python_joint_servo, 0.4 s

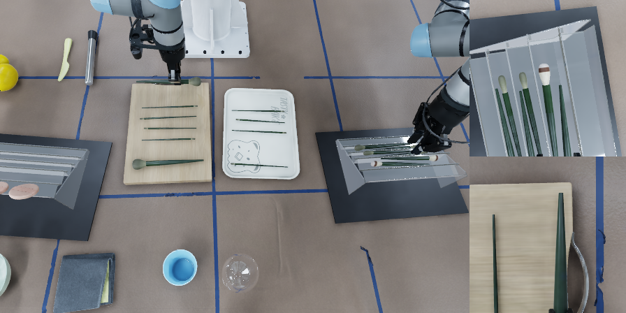R joints 14 -63 111 -95 99 170, 254 -111 55, 0 0 -100, -100 1 0, 14. L joints -59 -95 -102 -113 -121 -130, 537 504 146, 19 -4 -98, 97 -14 20, 32. Camera 847 -13 808, -40 8 -91, 6 100 6
right.servo_j([0.247, -1.092, 1.931, -1.656, 1.735, 2.973])
right.gripper.move(0.014)
left.servo_j([-1.030, -1.660, -1.787, -1.974, -2.107, -2.265])
left.gripper.move(0.032)

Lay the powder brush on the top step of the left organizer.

right.gripper.move(0.000)
left.servo_j([-0.915, -1.776, -1.871, -1.939, -2.213, -1.750])
